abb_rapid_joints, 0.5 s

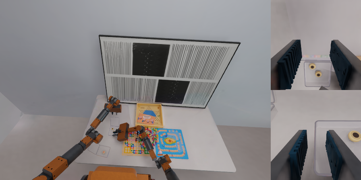R joints 138 -101 -115 -44 63 70 -72, 500 137 48, 2 82 -58, 100 -3 0, 22. L joints -151 -110 111 -39 -5 94 -27, 685 156 135, 13 0 -99, -3 -100 0, 35. Camera -40 -63 1239, 70 1 -71, 5 -100 3
T_ROB_R: MoveAbsJ [138.4,-100.9,-115.1,-43.7,63.0,69.7,-72.2], vmax, fine, tool0;
T_ROB_R: g_MoveTo 22.2;
T_ROB_L: MoveAbsJ [-150.8,-109.8,110.5,-38.8,-5.3,94.3,-26.8], vmax, fine, tool0;
T_ROB_L: g_MoveTo 35.0;

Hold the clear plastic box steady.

T_ROB_R: MoveAbsJ [137.6,-101.3,-114.9,-40.3,63.7,67.8,-75.6], vmax, fine, tool0;
T_ROB_R: g_MoveTo 0.0;
T_ROB_L: MoveAbsJ [-148.0,-109.6,110.9,-40.2,-4.5,92.8,-26.7], vmax, fine, tool0;
T_ROB_L: g_MoveTo 34.8;
